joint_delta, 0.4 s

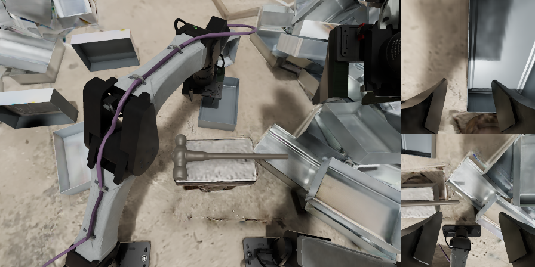R joints -11 85 109 -87 -4 -9, 273 -266 302, 45 -1 -89, -2 -100 0, 87. L joints -29 139 128 -61 -7 -18, 453 -24 64, 33 -5 -94, -17 -99 0, 68. Camera 78 1 559, 44 -3 -90, -2 -100 2

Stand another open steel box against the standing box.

L506531490556500507501
